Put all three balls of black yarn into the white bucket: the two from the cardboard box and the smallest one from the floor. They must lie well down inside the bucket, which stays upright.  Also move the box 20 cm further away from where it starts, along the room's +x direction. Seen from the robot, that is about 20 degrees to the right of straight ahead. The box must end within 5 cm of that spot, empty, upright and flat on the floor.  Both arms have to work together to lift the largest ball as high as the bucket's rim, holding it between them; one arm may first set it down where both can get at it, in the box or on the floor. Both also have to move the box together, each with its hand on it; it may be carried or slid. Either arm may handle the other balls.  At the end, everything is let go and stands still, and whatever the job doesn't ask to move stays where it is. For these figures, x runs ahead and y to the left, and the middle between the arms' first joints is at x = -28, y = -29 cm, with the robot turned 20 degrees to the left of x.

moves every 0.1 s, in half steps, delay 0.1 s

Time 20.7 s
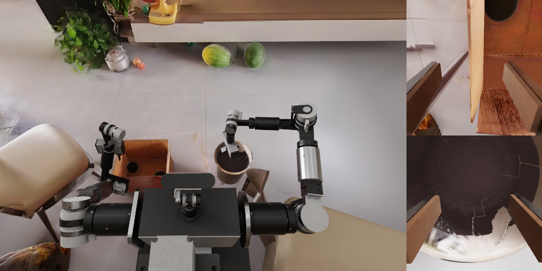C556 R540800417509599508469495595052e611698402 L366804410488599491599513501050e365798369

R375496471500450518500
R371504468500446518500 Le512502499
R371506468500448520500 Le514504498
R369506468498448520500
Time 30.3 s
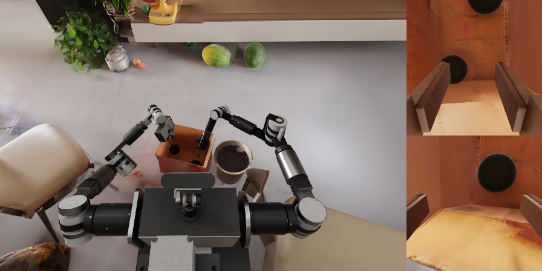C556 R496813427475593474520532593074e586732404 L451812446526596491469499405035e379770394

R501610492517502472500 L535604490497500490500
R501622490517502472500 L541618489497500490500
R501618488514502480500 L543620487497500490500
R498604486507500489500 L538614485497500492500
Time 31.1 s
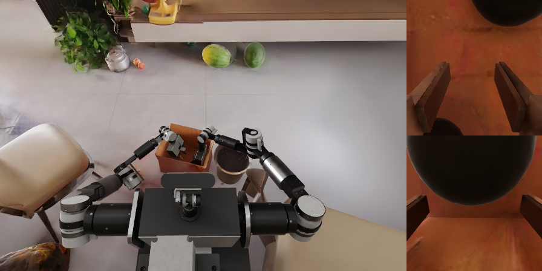C556 R496856424497599489528511595074e567749396 L467857442537592489469501405036e389785383

R499530494 L521552491
R500518496e501524492 L515538492
R500508498e503520494 L509526495
R498502498 L507516495
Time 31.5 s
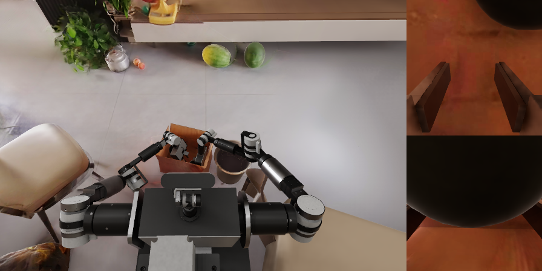C556 R496862423498599489528511595074e565754394 L472868441537592488469500405036e394786382

L504508498e493494507
Le489494507
hold
hold
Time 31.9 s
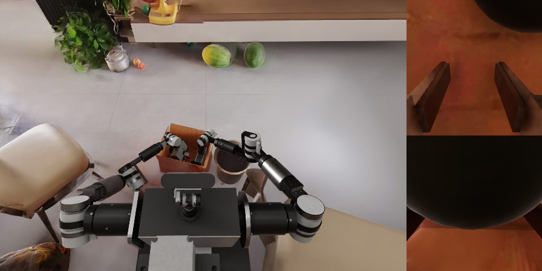C556 R496862423498599489528512595074e565755394 L472869440537592488469500405036e394785383

hold
R498502502504500501500
R499504506508500501500 L502500500
R498506514512500502500 L504500500
R495508523519500504500 L504498501502500498500
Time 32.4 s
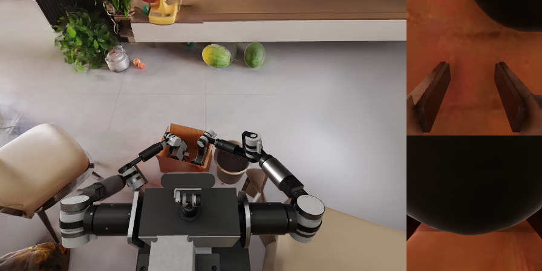C556 R495863424496600495527506596074e567755394 L472869440537592488469500405036e394785383

R495510527523500503500 L506498501
R494510531525498503500 L506502499
R494510533527498505500e514510500 L506500499
R492510531527500505500e514514498 L506498499500502498500e493494505
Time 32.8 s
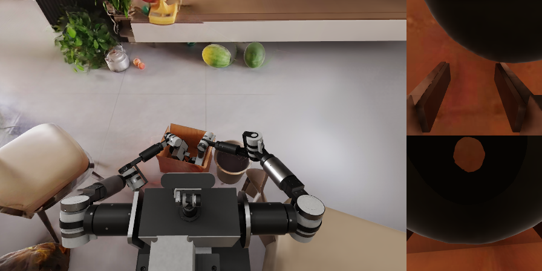C556 R493865431493599512526491596074e570755395 L474869440538592489469501405036e395785383

R493508523519502504500 L506498499e493496505
R494506519514500502500 L502500502
R496494513508500503500 L504488500
R495480505503500506500 L504474500
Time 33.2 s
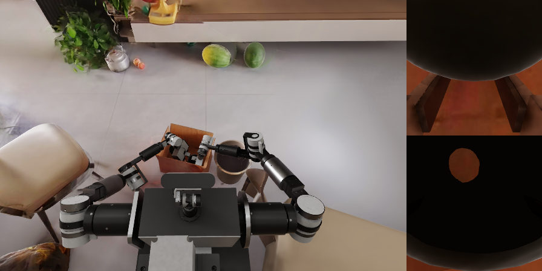C556 R492866436491596525527478594074e572756396 L474868440538592489469501405036e394784383

R494454503499498510500 L502452500
R496434502496498513500e551480520 L502430500
R499414504496498515500e561474521 L502410502
R496400502494498519500 L502398502
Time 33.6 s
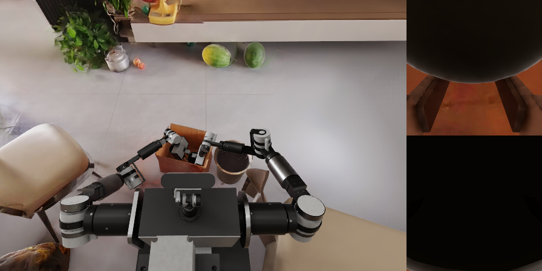C556 R491855436483596524527481594074e580751399 L474856440538592488469501405036e391783385

R497396504495496521500 L502394504
R497396504497494521500 L502392502500498500500
R496396502497494525500 L500392502
R494394503498494529500 L500392504
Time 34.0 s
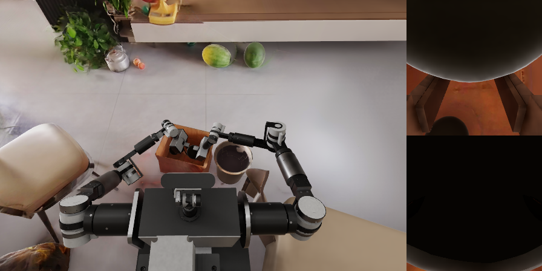C556 R490832436467592519526489596074e595743403 L474833440538592488469500405036e388777389

R497394504500496530500 L502392504
R497394504500496532500 L502392502
R498408502498494529500 L502406502
R498422502499496524500 L502418502
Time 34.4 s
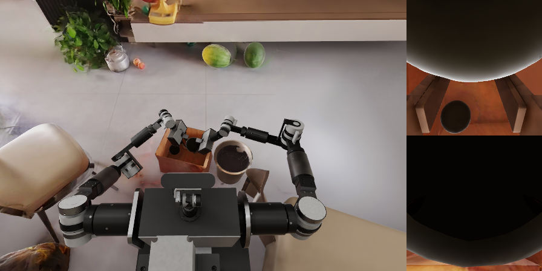C556 R489810436446582516523497597074e610739403 L474810440538592488469500405036e388768394

R498446502500498516500 L502442502500498500500
R500466502499498510500 L500464502
R500482502 L500482500e493480509
L502496500e493488507
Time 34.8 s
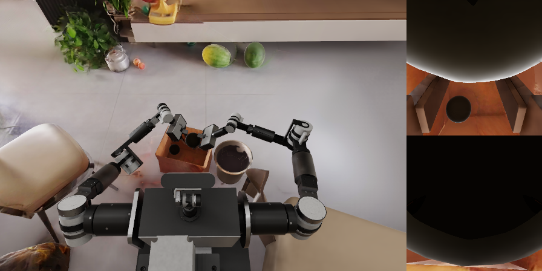C556 R488799436436576514522500598074e617739402 L474798440538592489470500405036e388763397

hold
hold
hold
R511500495500496502500 L511496495500498496500
R525498489500492502500 L525494487499496494500
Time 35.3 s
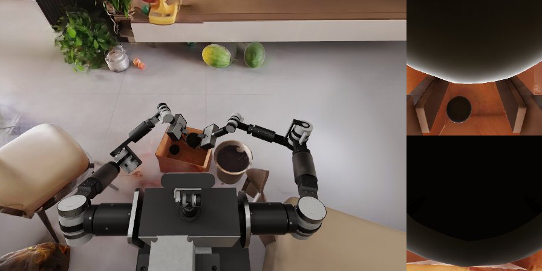C556 R489798436436575514521500598074e619739402 L475798440539592489471501404036e388762397

R548496480499486504500 L545490474498490486500
R565494472499480508500 L562486464500486480500
R584498465499474510500 L581486454499482476500
R600498459499470512500 L594486444497480472500e512556468
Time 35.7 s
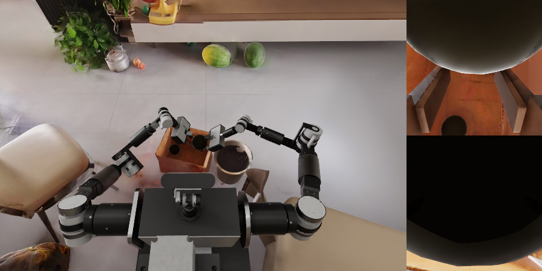C556 R500797431431572504507501600074e631743397 L486795434550586493480503402036e389769394

R602504459498470512500 L594492442496480470500e513558462
R598510460498470512500 L590498443499482472500
R586514465499472512500 L582506447497484476500
R577518470499474510500 L577510452497484478500
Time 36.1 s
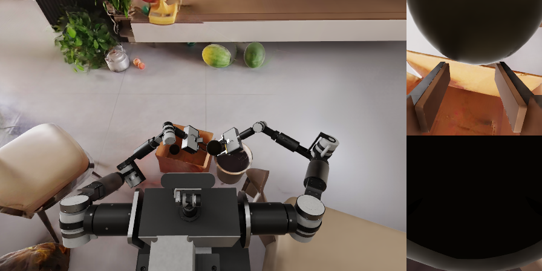C556 R523798420425564484480501598074e649751387 L509793421570571501497504400036e394783384

R559518474499480508500 L560510460498488484500
R546518480499484506500 L546512468499492488500
R533512488499488504500 L532508480499494490500
R519508494498494502500 L520506485499496494500
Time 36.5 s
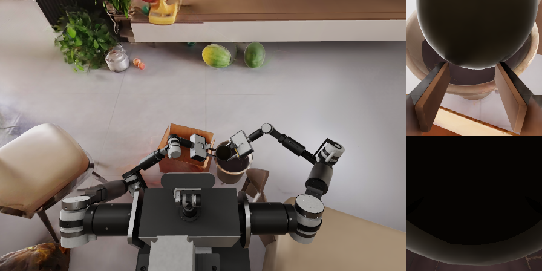C556 R534802415425560473466500594074e654755382 L520795415577563507506504400036e399792376

R507504495 L509504493
Le495498505
Le495494507
hold
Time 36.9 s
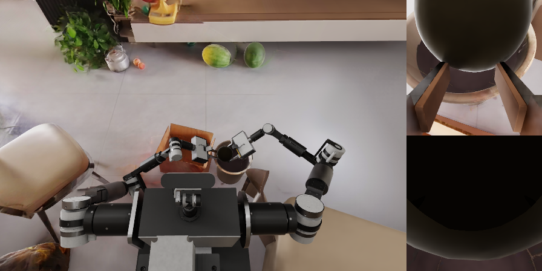C556 R535802415425560472465500594074e654756381 L521796413578562507507504400036e400793374

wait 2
R500506500 L500506500
R500512500 L500512500
R498526498 L496526499
R496536497 L494536497
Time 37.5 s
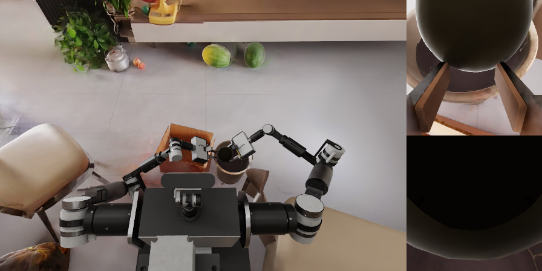C556 R535804415425560472465501594074e654757381 L521798414578562507507504400036e399794373

R496536497 L494536497
R494532497502500502500 L496534497
R496522497 L494522497
R500514496 L492512497
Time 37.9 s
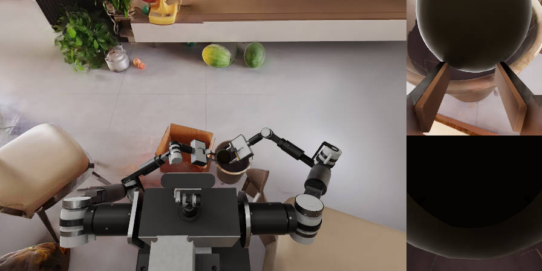C556 R534811414424559473466499594074e653761380 L520805413578562507507504400036e397797371

R502514500501500496500 L490502497
R504518503 L487498496e501510488
R509524505503500492500 L483492494e499510488
R513530504503500490500 L481488492
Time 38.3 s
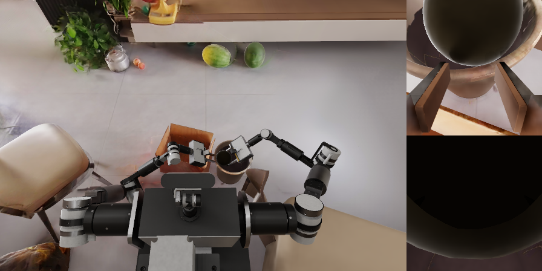C556 R534815415426562473466499594074e653761380 L517805412578563507507504400036e395799369

R513536504504500487500 L479482493
R511544505506500483500 L477478493
R511546505506502481500 L474486505499500506500
R511550505507502479500 L474496515498500514500
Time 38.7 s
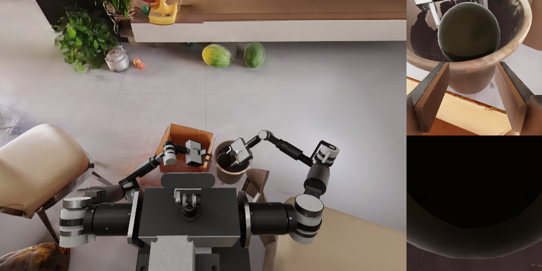C556 R538826416435572477466500594074e651760381 L512801411576564507506503400036e393797372

R511550505507500479500 L457496529495498527538
R509548505507502479500 L439496542495498539538
R509548505507502479500 L420490556494496549516
R510548503507500479500 L405490566491494560500e526390577
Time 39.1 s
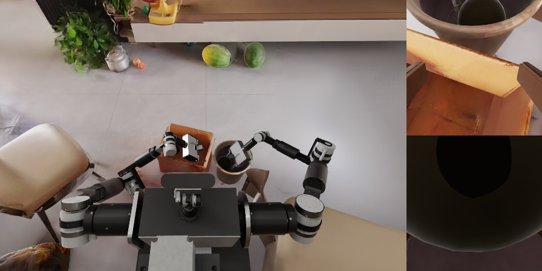C556 R540835417446582481467500595074e648758384 L500802418558581505507500400073e394786381

R508548503508502481500 L404486568492496562500
R508548503506502483500 L406482568492496562500
R508548503504500485500 L419486558492496551500
R506548503504502485500 L433488547495498541500
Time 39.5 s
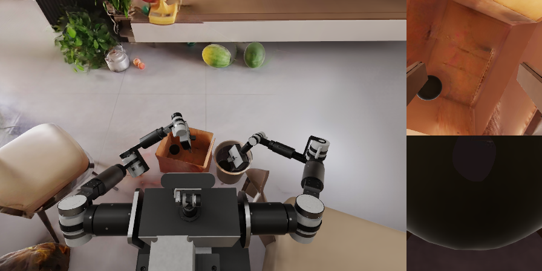C556 R542846417458590486468500595074e644758387 L478800432515599499512497401073e401762395

R506550503504502485495 L452494532496500531500
R506550503504500487495 L470494522496500519500
R506548501505502489500 L485496510499498508500
R506546501503502490500 Le511510493
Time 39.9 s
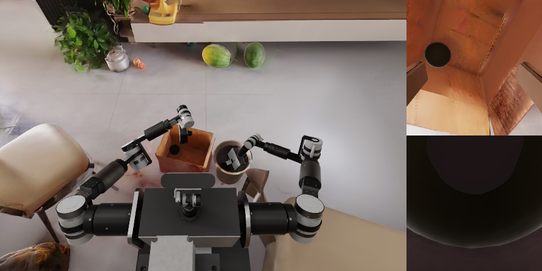C556 R544857418468594490469499595070e639760389 L469799438495600496513496401073e406751398

R508536501503500490500 Le511514493
R510524503503500492500 L504502498
R510510503501502492500
R510500503501502494500e493484511
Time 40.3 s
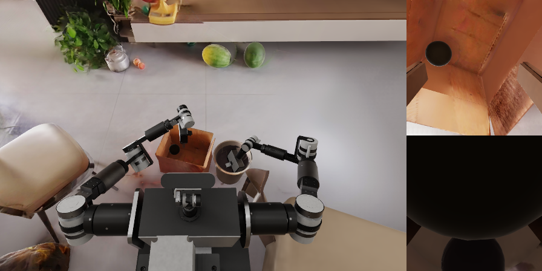C556 R546864419474596492470500595070e635761390 L469799438494600496514497401073e407752398

R509498505501500496504
R506498503
hold
hold
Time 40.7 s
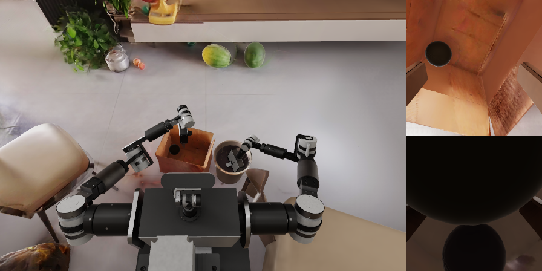C556 R547864419477597493470500595073e635759391 L469799438494600496514497401073e407752398

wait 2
R502490500 L496502502502490500500
R504478501 L495502505504480498500
R504454501502500498500 L489502505507460495500
R504434501503500496500 L483504508511444495500
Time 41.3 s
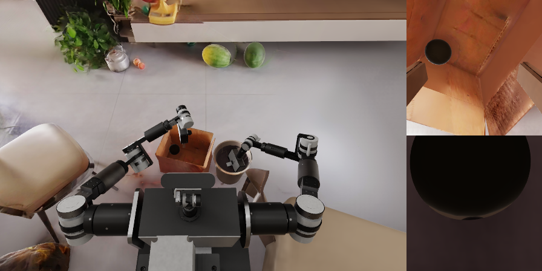C556 R548860419477597493470500595073e636756391 L468799439496600498526499404073e406754397

R502408504505498491500 L477506511513430494500
R502388504505500489500 L473508511515418492500
R498376502505500491500 L473508511515416490500
R494368503505500491500 L473506511515416492500
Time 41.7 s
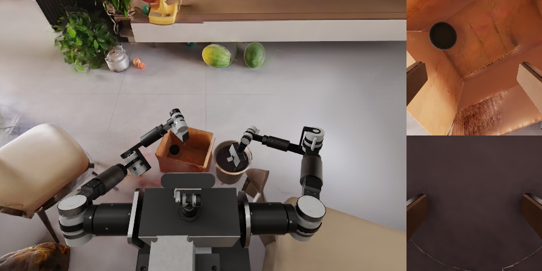C556 R548839419484599495470500595073e637743395 L463800442500600508575505434073e401764394

R493366507503500496500 L471508512515416492500e484532486
R493366507502498498500 L471508512515416490500e484528488
R483372506502504504500e499420504 L471522514516428496500
R470374506501510510500e502428500 L478538515516436500500
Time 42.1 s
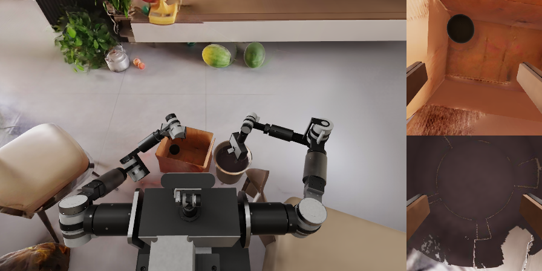C556 R546806419486599497472499596073e637725398 L455803445495598521600505501073e399773390

R454384502500518518500 L486566516515456506500
R433392498499524526500 L492590517514472512500
R430396491498532534500 L495610521512484519500
R429396483499540540500 L499624522511496523500
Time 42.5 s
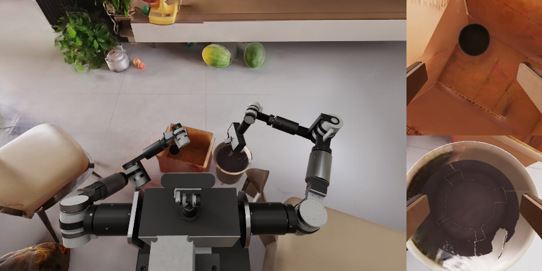C556 R533782419467594501491496600073e639715396 L453821450481593530596511527073e402780385

R447408478499538538500 L500612518509498521500
R463418476498532534500 L500596514506498519500
R478440483497524525500 L499566510506498513500e537518473
R491462489500516514500 L499540504503498508500e533518472
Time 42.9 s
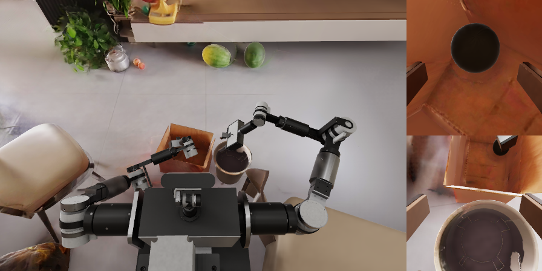C556 R524765414446584510516499599073e646713393 L453840454468588535593522529073e407783381

R497482494501506506500 L502522500
R500496498 L502506500
hold
hold
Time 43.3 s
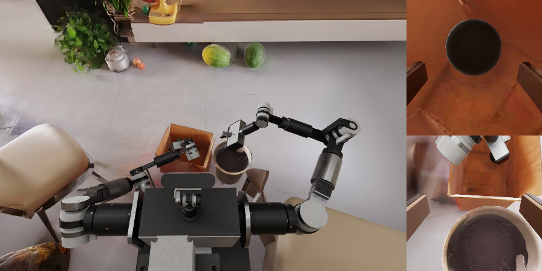C556 R523762413443581512520499598073e648712392 L453845454466587535593524529073e411785378

hold
L496506502
L495514505
L489526509
L485536512
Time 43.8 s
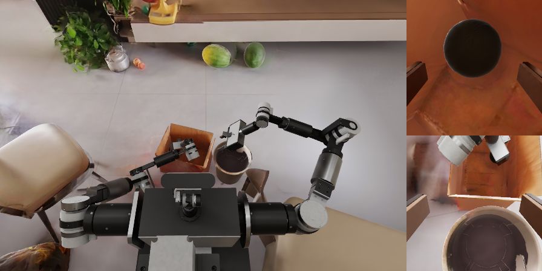C556 R523762413443581512520499598073e648712392 L453847455466587535593524529073e411785378

L482544514e502514488
L480548517e504512487
L485542512
L489530511
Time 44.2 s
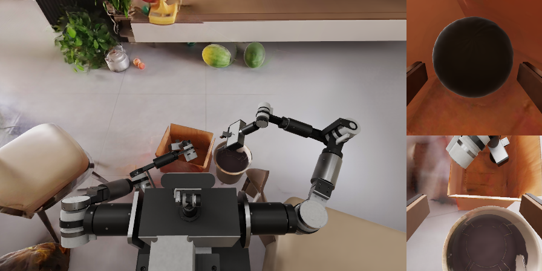C556 R523762413443581512520499598073e648712392 L449856458466587535593524529073e411786377

L491520507
L495512505
L498506502500500498476
L498502502500500498476
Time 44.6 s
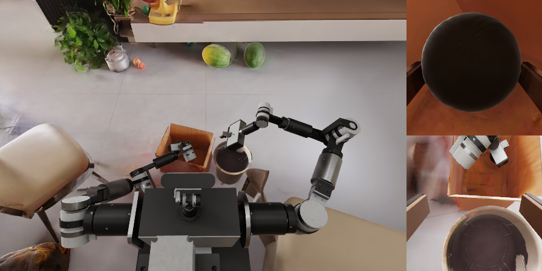C556 R523762413443581512520499598073e648712392 L448860460467587535593524529071e411786377

L498500500500500500481
L500500500500500500481
L500502500500500500481
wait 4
L503484496
L509468489
L518440482
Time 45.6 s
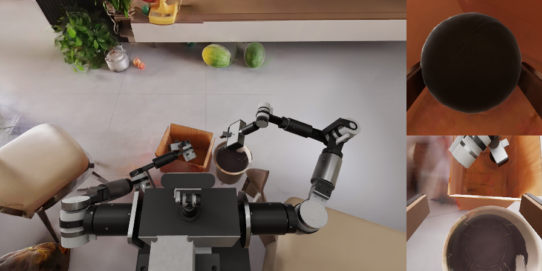C556 R523762413443581512520499598073e648712392 L448858459467587535593523529069e410786377

L523416475498500498490
L523392475497500492490
L521374473497502488490
L513370478494502485490
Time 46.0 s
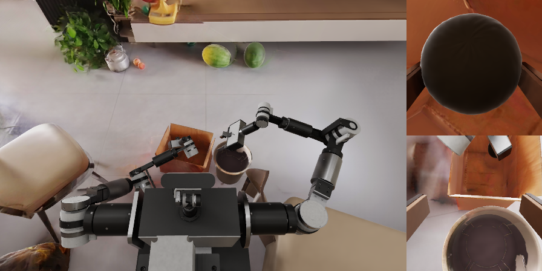C556 R523762413443581512520499598073e648712392 L452837453470589533593521529069e410785378

L506368481492502483490
L502362484494502481490
L502364484493502479490
L516376480493506475490e487448540
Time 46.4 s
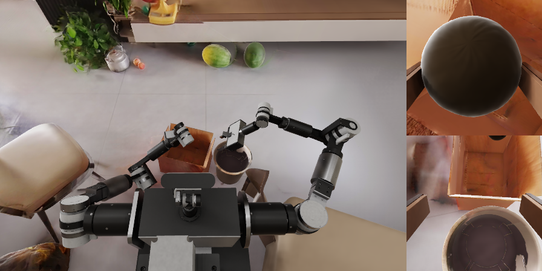C556 R523762413443581512520499598073e648712392 L453808448482595527596510527069e409780383

L529388474491510473490e483446540
L552414467490516467490
L581440456489522457490
L604464445488528449490e503514490
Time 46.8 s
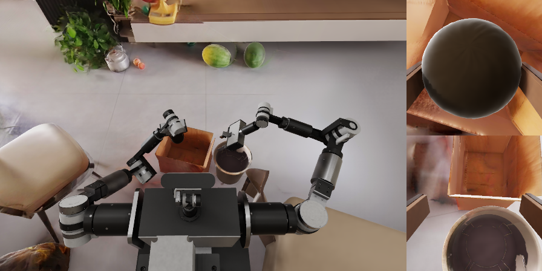C556 R523762413443581512520499598073e648712392 L465785439513597518598484514069e409773387

L619482439487534443490e492526485
L617486437485534445490
L621486437485534445490
L608488442488530451490e497532476
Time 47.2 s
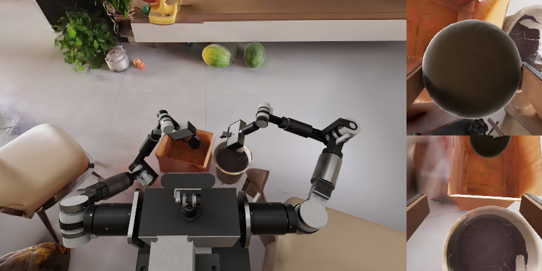C556 R523762413443581512520499598073e648712392 L489782428552585502585448495069e411778383

L590492448489526457490e484524488
L558496467493518473490
L536498479494510485490
L519498490497504492490e485500506
